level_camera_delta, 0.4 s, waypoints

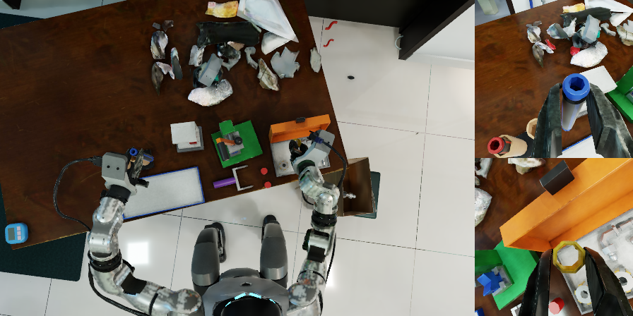R 173 1063 151, -11 70 70, 86 42 -29, 25. L -244 889 107, 21 42 88, 98 -3 -22, 18. Camera 1189, 0 99 10, 100 0 0

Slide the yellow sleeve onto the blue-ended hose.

R501498500501500501475 L579562507496527444482
